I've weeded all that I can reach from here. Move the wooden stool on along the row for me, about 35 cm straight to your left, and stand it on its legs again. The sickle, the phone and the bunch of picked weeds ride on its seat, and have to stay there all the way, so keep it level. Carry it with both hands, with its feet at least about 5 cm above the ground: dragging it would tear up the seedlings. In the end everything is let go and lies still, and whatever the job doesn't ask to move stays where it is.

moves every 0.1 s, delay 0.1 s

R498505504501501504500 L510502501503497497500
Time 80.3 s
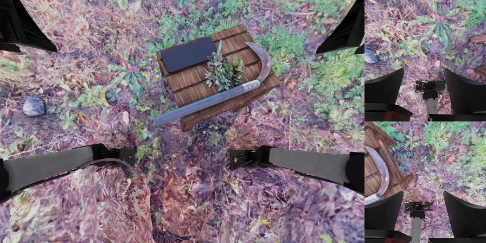C580 R587563305502587550600499498087 L411563308501587550600499498087

R496509507502501508500 L520504503505495493500
R491514511503502514493 L533506501508492489493
R488515512505503518493 L540504497511490487493
R486510508505502517495 L535502494510490488500
R484507506506502518500 L534505493509488487500
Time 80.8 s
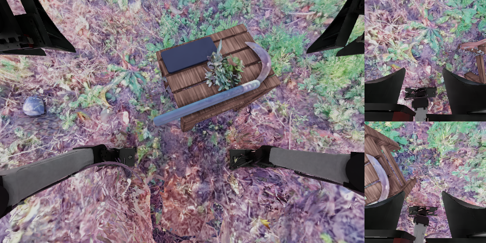C580 R586570310494586550599510495080 L421567310507582557599490503081

R483506507508502519500 L534511495510487486500
R484504505507502518500 L530512494507488487500
R483506505506501519493 L528514492507487486492
R483506508507501520493 L529515494510487485492
R484504506506501518500 L525515493508488487500
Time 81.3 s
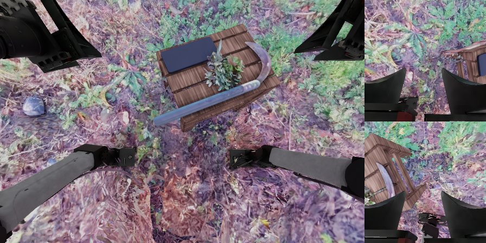C580 R583577315480581555595529493075 L435573308513572568595472512076

R483504506506501519500 L524517493508488486500
R483504507507501520500 L525519497510487485500
R485502504506501518500 L519518495507488488500
R484503504505501520492 L518519495507487487493
R484504507506501521492 L520519499510486484493
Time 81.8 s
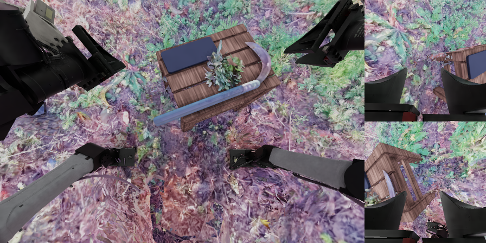C580 R580584319466572560587548492072 L447582306517561577587454516072

R486501504505501518495 L514516498508489487495
R485502503505500520500 L513517497507488486495
R486503506506501522500 L518517498510487484500
R485506505505501525493 L522521494511487481494
R484507504504500527493 L518523493510486480500
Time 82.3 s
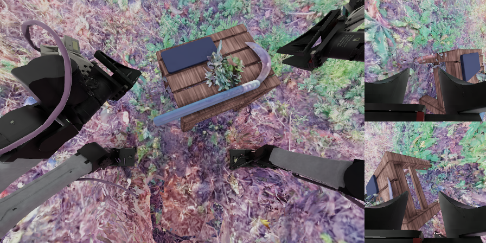C580 R578590323454559566575566493064 L458591305521545587574435516062

R484506503504499528492 L514519493510485479494
R484508501503499529500 L512516492510485478500
R485511499500498531494 L510514490509485478494
R485512496498497532500 L508514488508485478500
R486512492496495532500 L506513486507485479500
